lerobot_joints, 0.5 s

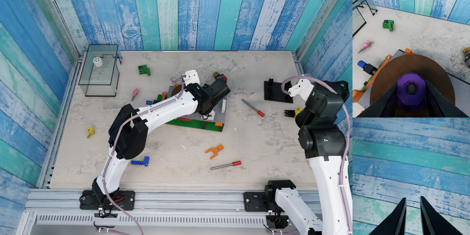R joints 2 45 60 -26 50 -90, 242 -421 391, 67 -73 -13, 20 1 98, 18. L joints -53 121 105 -54 -50 -64, 386 8 162, 74 29 -61, 36 -93 0, 32. Camera -177 29 949, 49 2 -87, 2 -100 -2
{"right_j1.pos": 2.4, "right_j2.pos": 45.4, "right_j3.pos": 60.1, "right_j4.pos": -26.0, "right_j5.pos": 49.9, "right_j6.pos": -90.2, "right_grip.pos": 20, "left_j1.pos": -53.3, "left_j2.pos": 121.4, "left_j3.pos": 105.5, "left_j4.pos": -54.5, "left_j5.pos": -50.1, "left_j6.pos": -64.0, "left_grip.pos": 36}

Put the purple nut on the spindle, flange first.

{"right_j1.pos": 2.4, "right_j2.pos": 45.4, "right_j3.pos": 60.1, "right_j4.pos": -26.0, "right_j5.pos": 49.9, "right_j6.pos": -90.2, "right_grip.pos": 20, "left_j1.pos": -53.3, "left_j2.pos": 121.4, "left_j3.pos": 104.5, "left_j4.pos": -53.2, "left_j5.pos": -49.4, "left_j6.pos": -64.2, "left_grip.pos": 0}
